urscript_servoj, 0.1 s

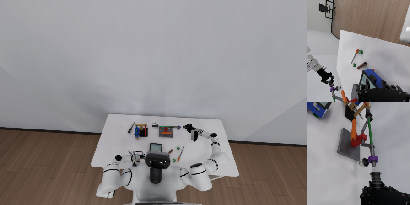R joints 23 82 -102 -39 120 51 -151, 486 -338 139, 64 46 -62, 71 -3 71, 23. L joints 12 -117 104 85 -80 -65 187, 221 29 89, 23 -82 -53, -14 51 -85, 36. Camera -102 11 1281, 63 -1 -78, -1 -100 0
servoj([0.3956, 1.4343, -1.7747, -0.6800, 2.1030, 0.8888, -2.6397]) # right
rq_move(156) # right
servoj([0.2138, -2.0364, 1.8095, 1.4898, -1.3974, -1.1417, 3.2573]) # left
rq_move(99) # left

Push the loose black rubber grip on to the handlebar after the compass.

servoj([0.3786, 1.4351, -1.7846, -0.7346, 2.0862, 0.8588, -2.6034]) # right
rq_move(255) # right
servoj([0.2136, -2.0352, 1.8117, 1.4896, -1.3991, -1.1397, 3.2570]) # left
rq_move(103) # left
